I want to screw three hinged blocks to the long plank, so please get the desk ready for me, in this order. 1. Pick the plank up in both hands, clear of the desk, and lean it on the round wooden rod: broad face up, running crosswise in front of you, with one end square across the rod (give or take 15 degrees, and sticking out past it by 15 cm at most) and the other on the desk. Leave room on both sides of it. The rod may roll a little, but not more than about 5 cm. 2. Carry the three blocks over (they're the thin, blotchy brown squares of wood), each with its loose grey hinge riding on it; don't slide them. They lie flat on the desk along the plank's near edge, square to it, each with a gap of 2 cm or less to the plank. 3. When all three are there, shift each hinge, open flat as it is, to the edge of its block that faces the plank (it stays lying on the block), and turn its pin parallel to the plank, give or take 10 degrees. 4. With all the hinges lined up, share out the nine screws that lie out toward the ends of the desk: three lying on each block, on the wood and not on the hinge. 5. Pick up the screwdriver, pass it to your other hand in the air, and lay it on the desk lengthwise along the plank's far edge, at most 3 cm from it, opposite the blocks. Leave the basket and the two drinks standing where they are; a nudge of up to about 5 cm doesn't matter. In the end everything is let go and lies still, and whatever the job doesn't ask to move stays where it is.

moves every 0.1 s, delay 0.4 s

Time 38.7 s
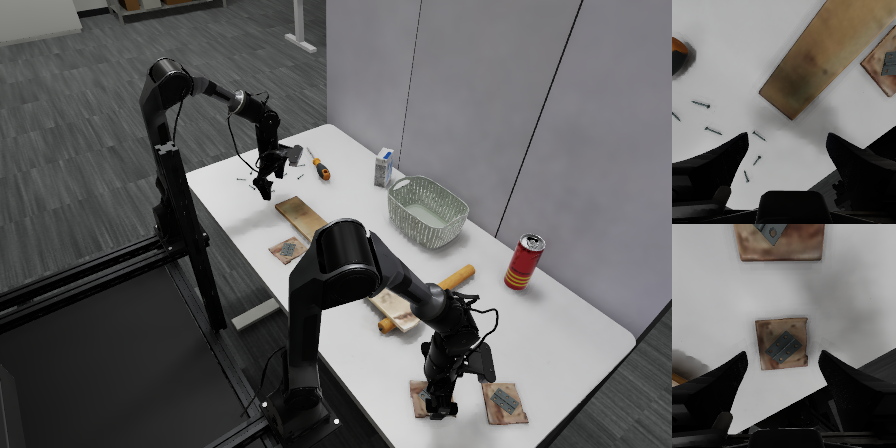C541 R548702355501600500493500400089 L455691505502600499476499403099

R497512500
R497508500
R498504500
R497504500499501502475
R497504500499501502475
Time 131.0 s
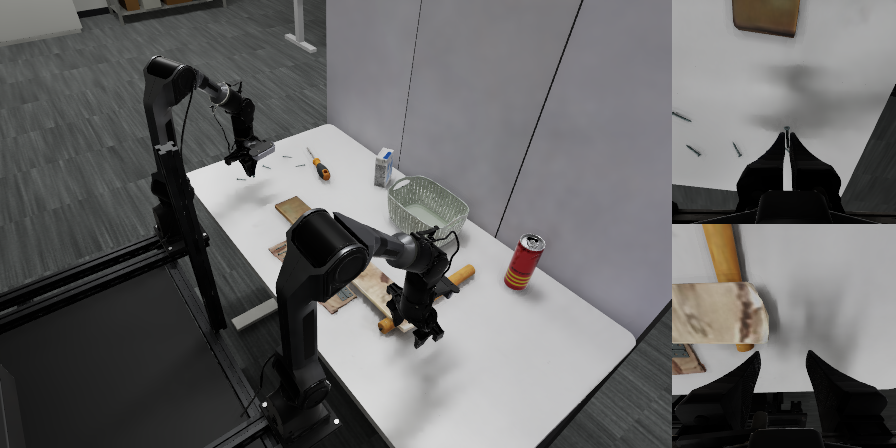C541 R538692382500600501558501418056 L435695527501600499427500432004

hold
hold
hold
L503501494500498500496
L505501488499495500496
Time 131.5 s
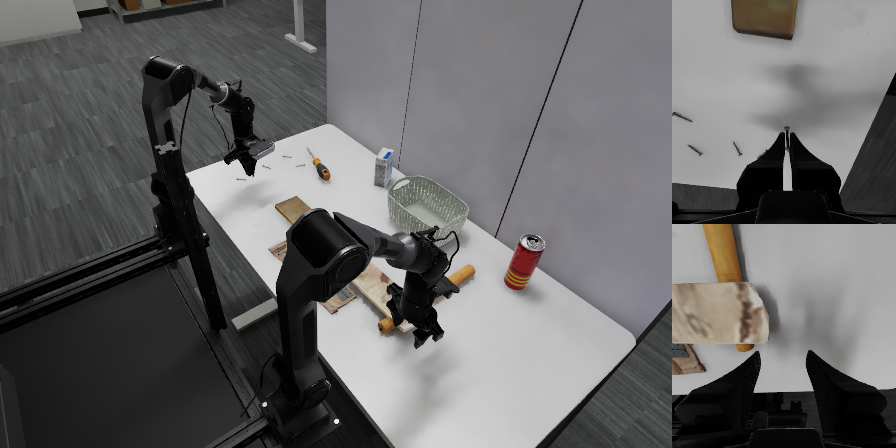C541 R538692382500600501558501418056 L435694527500600499427500432004

L511501476499489500496
L514502466499484500496
L512503469499485500496
L513503468499484500496
L515502467500483499496
L515502469500484499496
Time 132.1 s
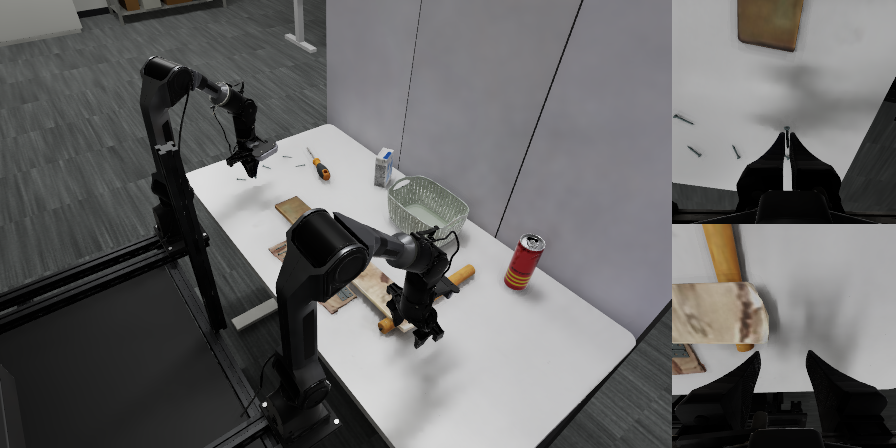C541 R538692382500600501558501418056 L438693522500600499431500427004

L515502468500483499496
L517502466500482499496
L515502469500483499496
L516502468500482499496
L517502466500482499496
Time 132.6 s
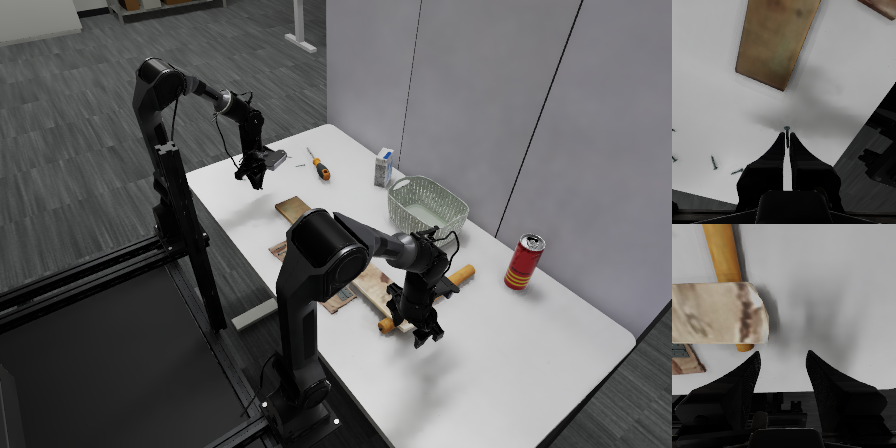C541 R538692382500600501558501418056 L444693508500600498448498414004

L516502469500483499496
L516502467500483499496
L517502465500482499496
L517502469500483499496
L518502469500482499496
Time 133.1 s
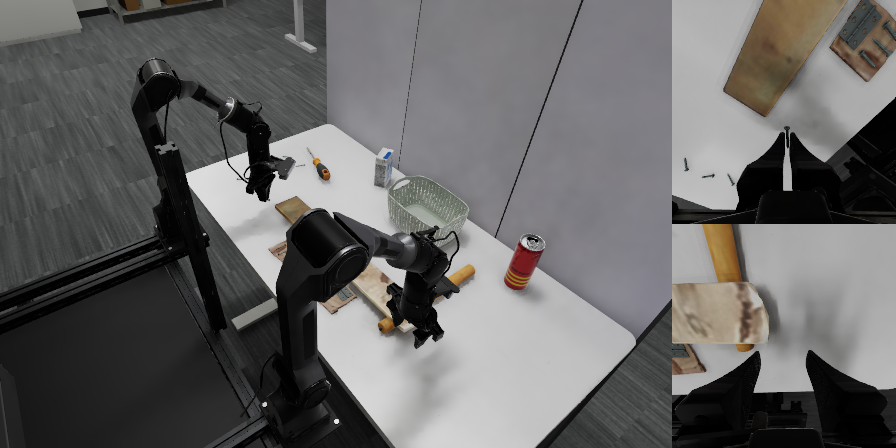C541 R538692382500600501558501418056 L450693494499600498469498405004

L521502467500482499496
L519502469500484499496
L520502468500483499496
L520502466499482500496
L519502469499483500496
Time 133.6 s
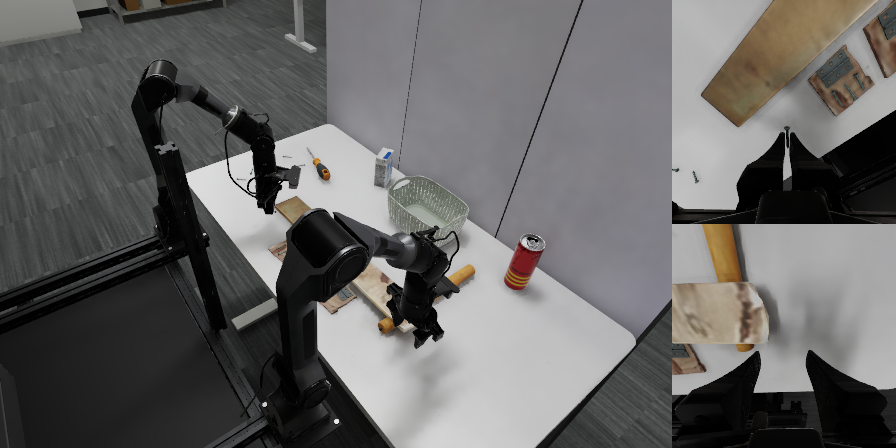C541 R538692382500600501558501418056 L456693480500600498492498400004

L519502467499483500496
L518502464499482500496
L516502468500484501496
L517502467500483501496
L518502466500482501496
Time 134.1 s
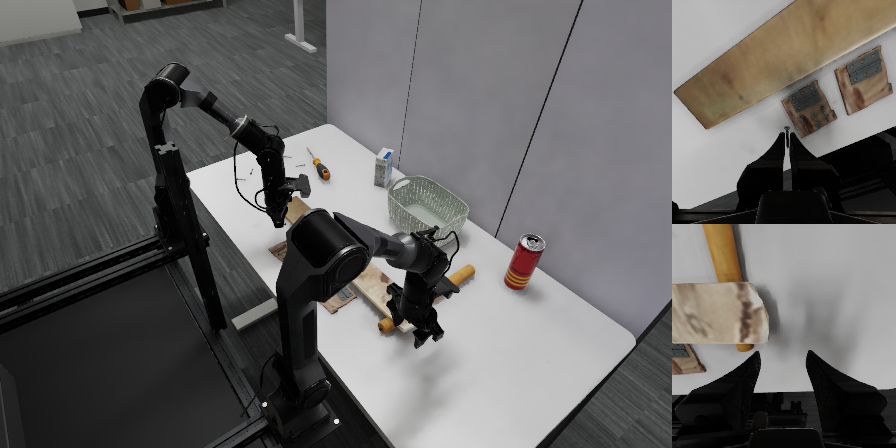C541 R538692382500600501558501418056 L464693466502600498515498401004

L517503469500484500496
L517505468499483500496
L518507465499482501496
L515508470500485501496
L510521481500490501496
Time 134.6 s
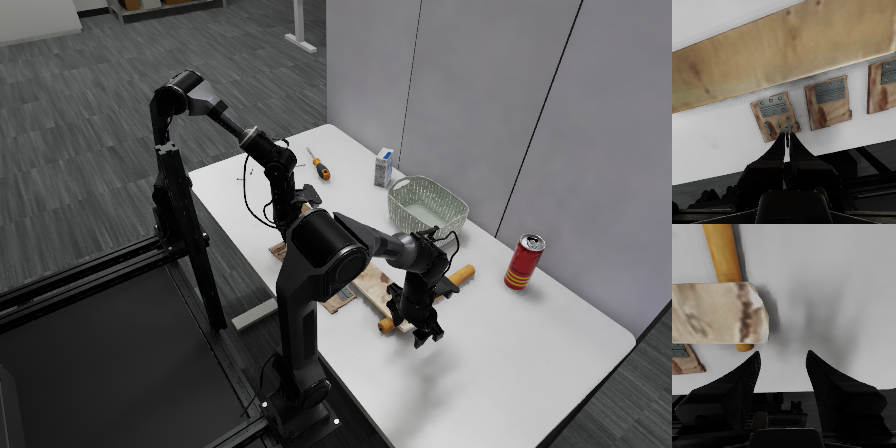C541 R538692382500600501558501418056 L470693452502600499538498407004

L505534491500495501496
L504535496
L502530498
L500523500
L500519500
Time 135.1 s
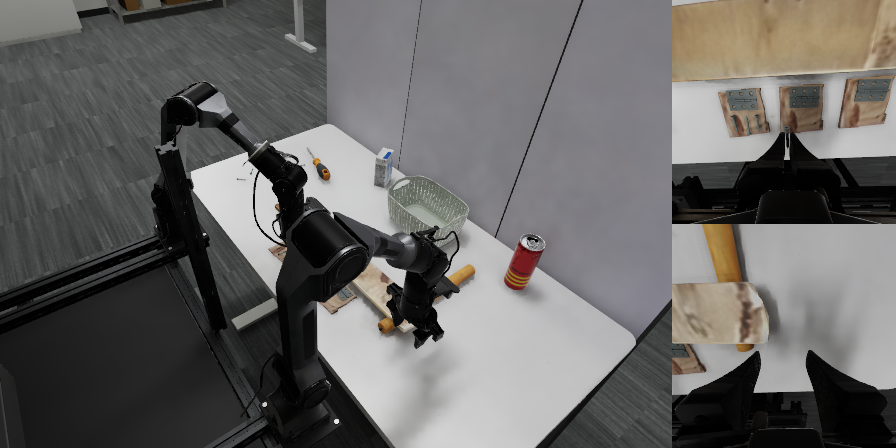C541 R538692382500600501558501418056 L475696441501600499555499416004

L500513500
L500507501
L499505501500500500514
L499505501500500500508
L499500501
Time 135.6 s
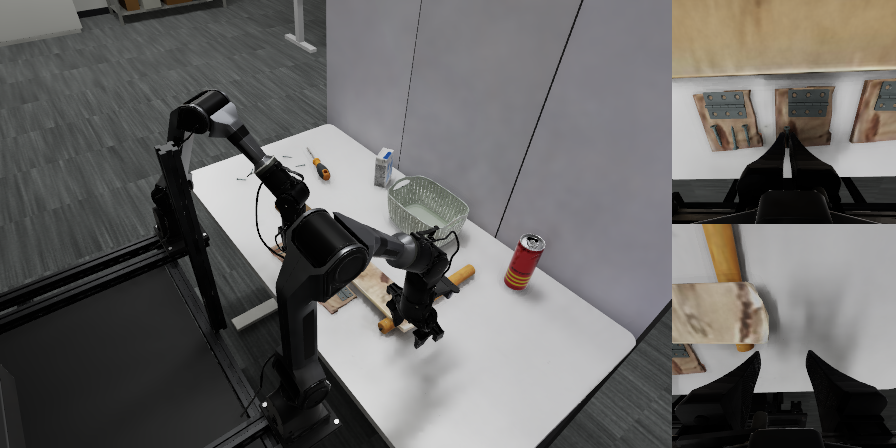C541 R538692382500600501558501418056 L476705440501600499556499417004

L499496501
L500483501
L501472500
L502465499
L503462499
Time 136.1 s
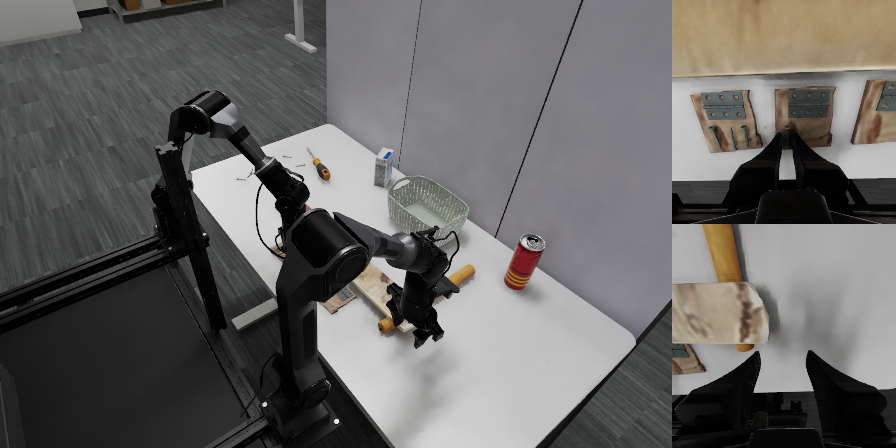C541 R538692382500600501558501418056 L476705440501600499556499417012

L502474499
L501487499
L501496498
L502499498
L502499498
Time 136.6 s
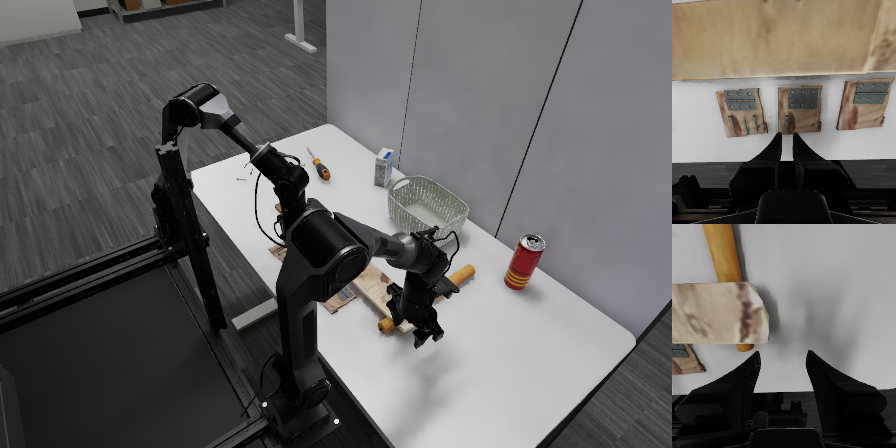C541 R538692382500600501558501418056 L476694441501600499556499417012

L502499498
L502499498
L502499499
L502499499
hold
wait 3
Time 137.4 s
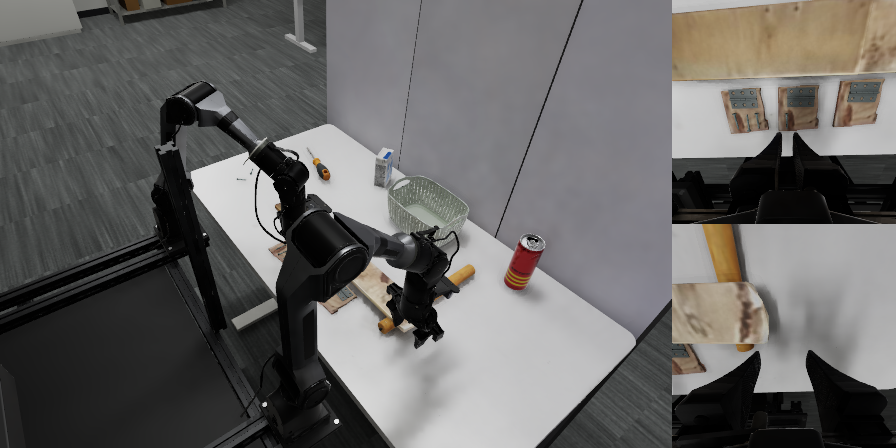C541 R538692382500600501558501418056 L476692440501600499556499417012

L501500502
L505500506
L511500514500501500500
L517500524500502500500
L521502534501503501500
L522504543501504502500
L523505551501505502500
L523505559501506502500
L522505566501507502500
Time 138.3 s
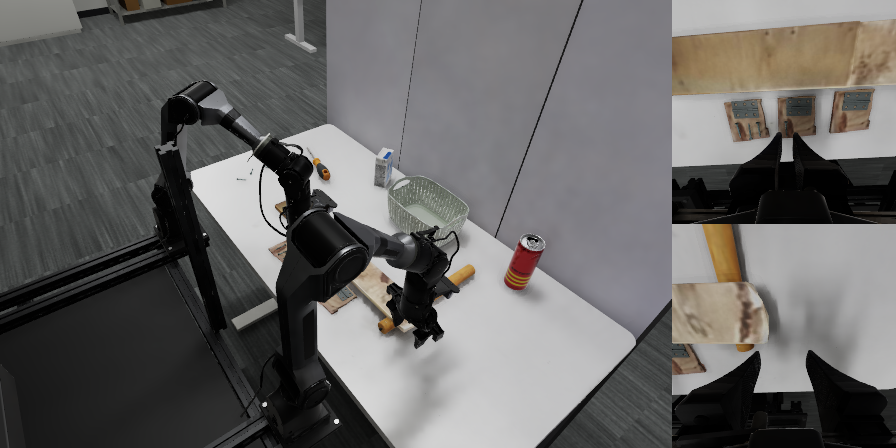C541 R538692382500600501558501418056 L481691444504600499554497416012

L519505574501508502500
L515505580501508502500
L509505585500508502500
L502505588500509502500
L494505590500509502500
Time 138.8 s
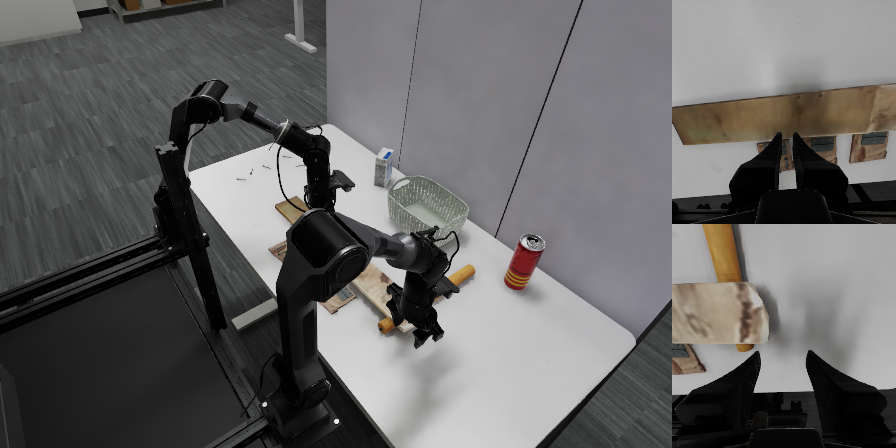C541 R538692382500600501558501418056 L492691467504600500548498412012

L487505590500509502500
L480505589500509502500
L474505585500508502500
L469505580500508502500
L465505574500507502500
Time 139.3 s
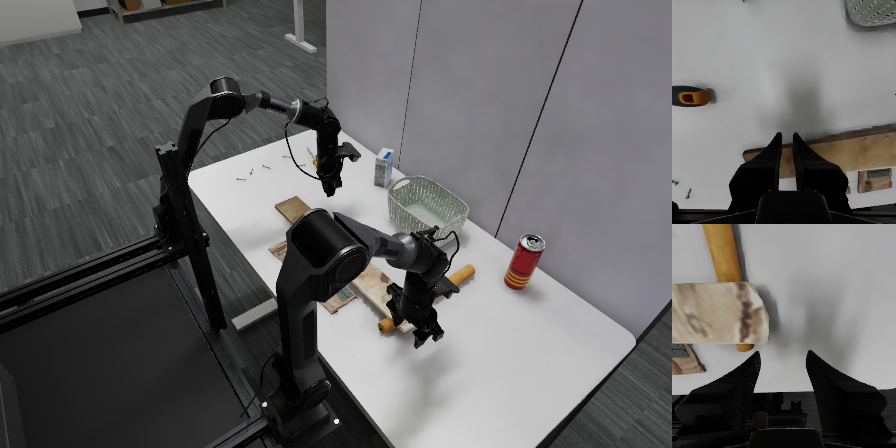C541 R538692382500600501558501418056 L495691504504600501538499407012

L463505566500507501500
L463505557499506501500
L466505548499506501500
L470504538499505501500
L476505527499504501500
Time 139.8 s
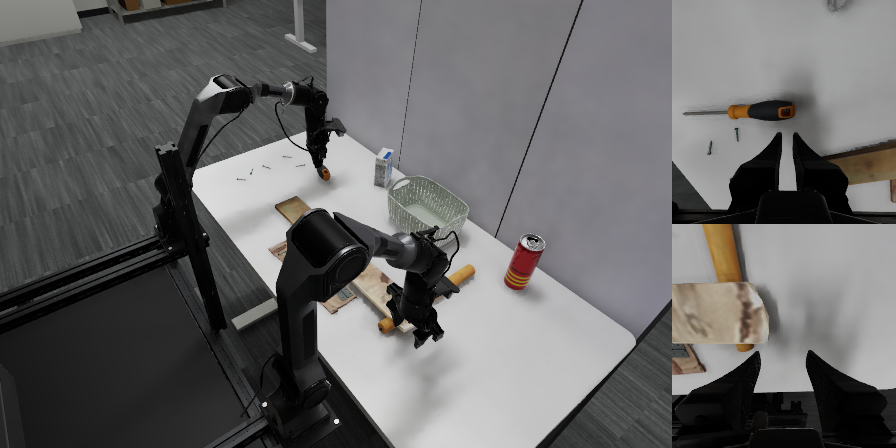C541 R538692382500600501558501418056 L485691539504600503528501404012

L483505516498502501500
L491505507
L495505501
L498505499
L498505498
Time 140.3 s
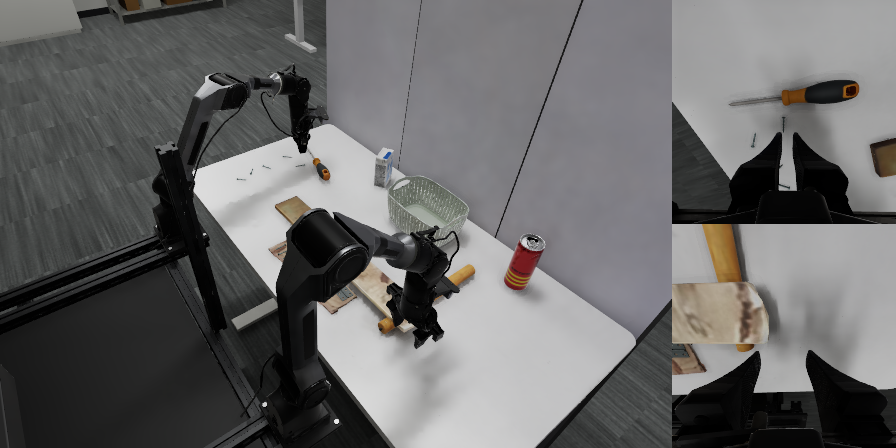C541 R538692382500600501558501418056 L472691558504600504521503402012

L498505498
L498505498
L499504498
L499503499
hold
hold
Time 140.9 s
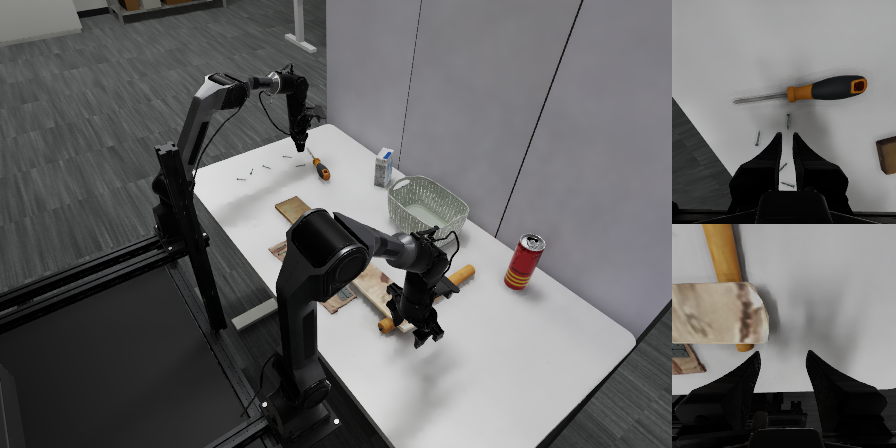C541 R538692382500600501558501418056 L471692559503600503521502402012

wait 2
L500506500500501500509
L500513500500502501509
L499525500499503501505
L499536499498504502500
L499535499499503501500
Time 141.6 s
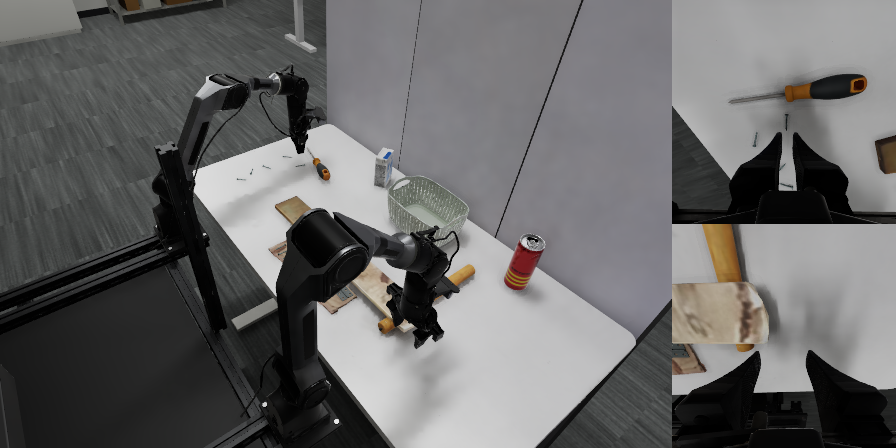C541 R538692382500600501558501418056 L471693558503600501521501402014

L499530499
L500522499
L500517500
L500515499
L500515499
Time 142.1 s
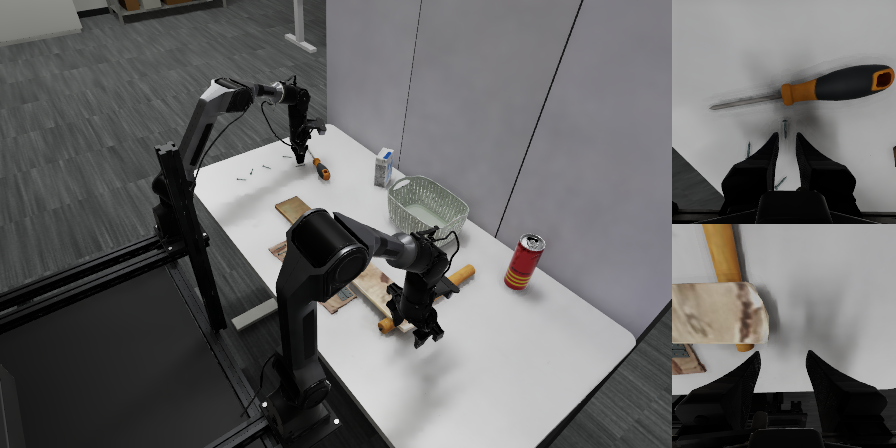C541 R538692382500600501558501418056 L471703558501600499517499401020

L500509499
L500506499
L500506498500501500479
L500506498500501500479
L499506498500500501492
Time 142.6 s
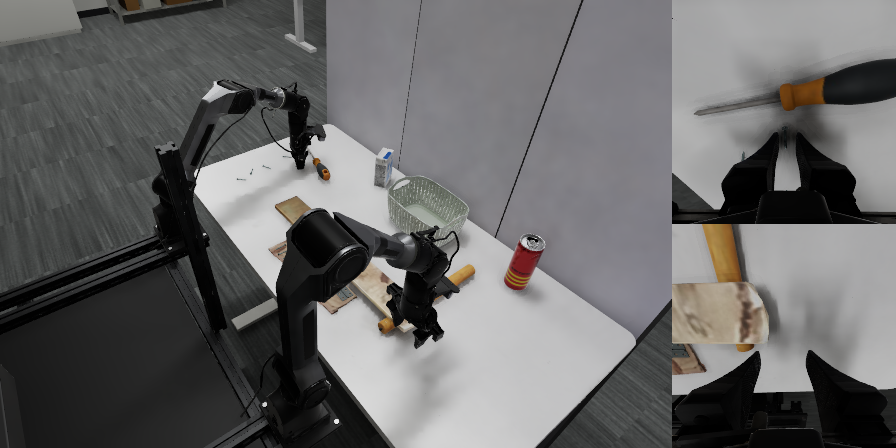C541 R538692382500600501558501418056 L470707558501600499517499401020

L499506498
L499502497
L498497497
L498484496
L498472495
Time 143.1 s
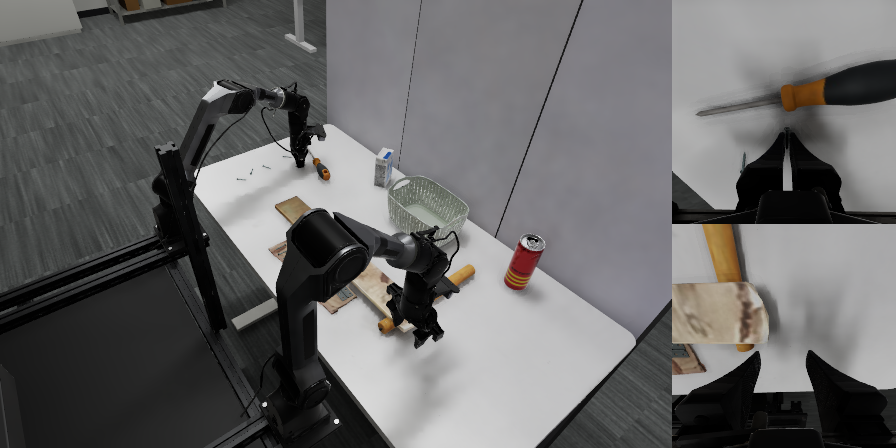C541 R538692382500600501558501418056 L471707558502600500517499401005

L499461495
L501453496
L503463499
L503476500
L502486501
L501489501
L501489501
L502489502
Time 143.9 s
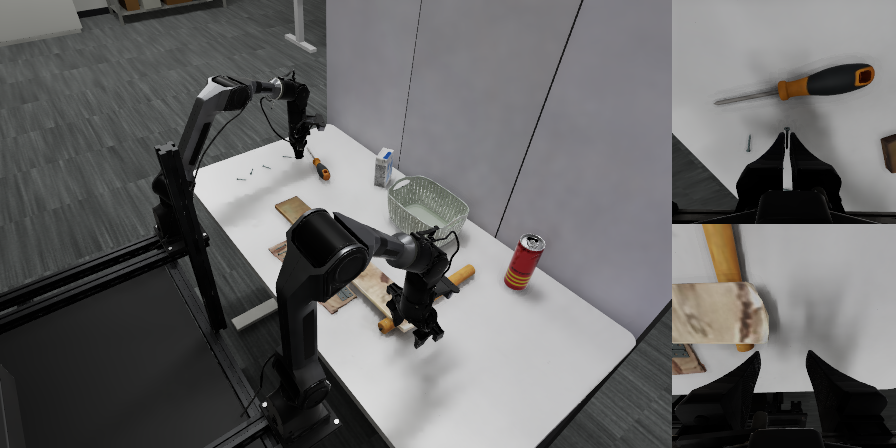C541 R538692382500600501558501418056 L470697557501600498517498401005

L502491502
L501494501
L500497500
hold
hold
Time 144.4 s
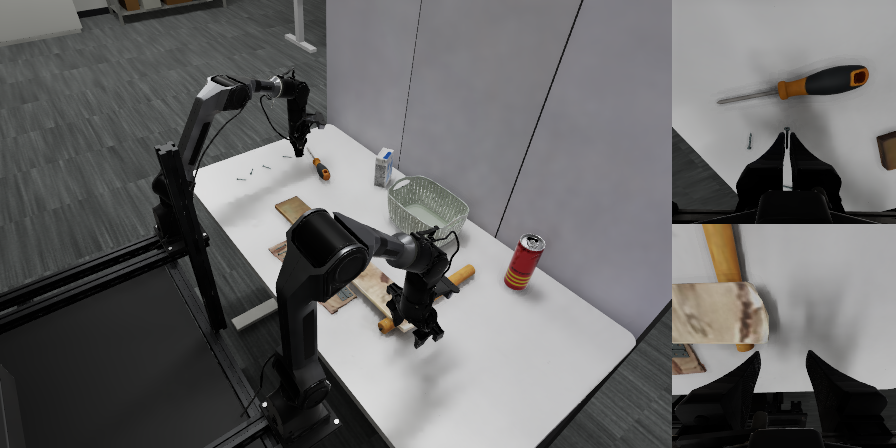C541 R538693382500600501558501418056 L470695557501600498517498401005

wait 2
L500500492
L501499484500499499496
L502497471499497499496
L503497463500496499496
L504497465500496499496
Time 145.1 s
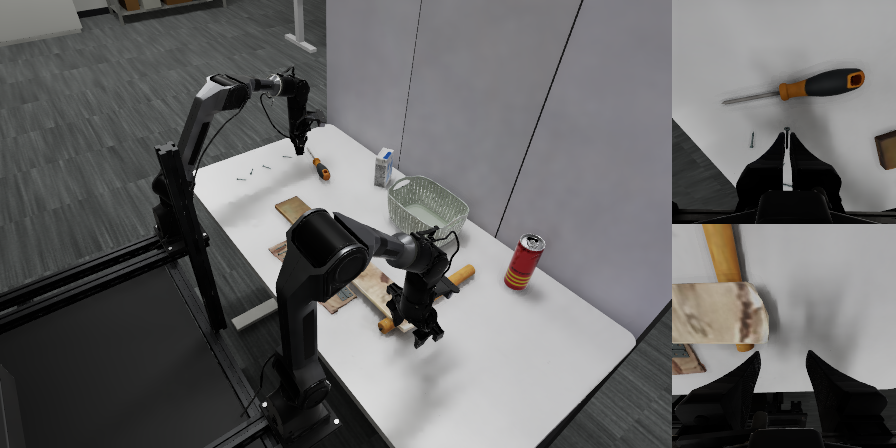C541 R538693382500600501558501418056 L471694557501600500517499401005

L505498463500496499496
L505499462500495499496
L504501464500495499496
L504502463500495499496
L504503461500495499496
